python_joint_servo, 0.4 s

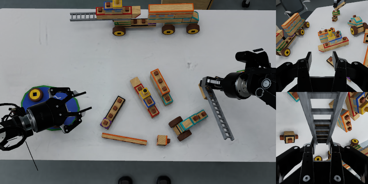R joints 98 -44 -39 83 -22 27 -5, 423 -206 138, 29 41 -87, 7 89 44, 32. L joints -54 67 -2 -98 -56 -21 23, 358 181 186, 42 -80 -43, -90 -34 -26, 46. Camera 166 21 1005, 26 0 -97, -1 -100 0
right.servo_j([1.703, -0.767, -0.673, 1.441, -0.387, 0.463, -0.080])
right.gripper.move(0.032)
left.servo_j([-0.938, 1.165, -0.037, -1.705, -0.969, -0.370, 0.401])
left.gripper.move(0.046)

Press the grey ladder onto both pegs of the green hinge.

right.servo_j([1.661, -0.812, -0.721, 1.440, -0.618, 0.318, 0.000])
right.gripper.move(0.000)
left.servo_j([-0.949, 1.165, -0.038, -1.695, -0.976, -0.355, 0.413])
left.gripper.move(0.047)
